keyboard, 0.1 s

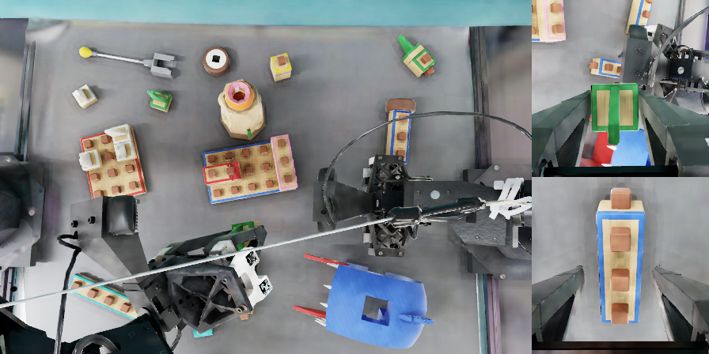R 186 668 29, 0 100 1, 3 -1 100, 47. L -25 440 -16, 53 68 51, 75 -66 10, 30. Camera 721, 0 99 12, 100 0 0

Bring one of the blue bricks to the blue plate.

R> f4 L> x30
